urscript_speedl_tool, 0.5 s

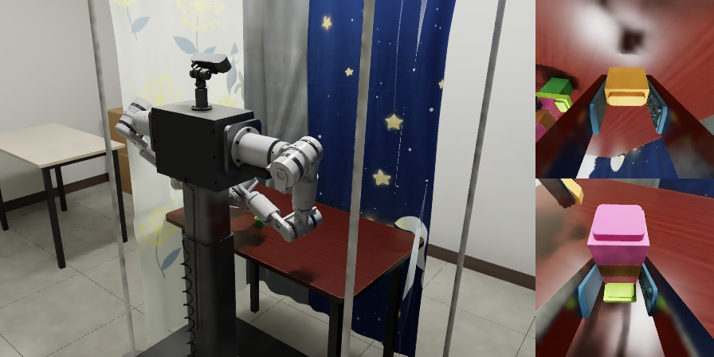R -36 827 1844, 27 57 77, 94 0 -33, 31. L -71 815 1990, 33 94 -8, 22 0 98, 31. Camera 895, 0 34 94, 100 0 0

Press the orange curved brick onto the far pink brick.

speedl(in_tool([0.000, 0.000, 0.000, 0.00, 0.00, 0.00]), a=5) # right
rq_move(255) # right
speedl(in_tool([-0.145, -0.226, -0.081, 0.06, 0.01, 0.21]), a=5) # left
rq_move(255) # left
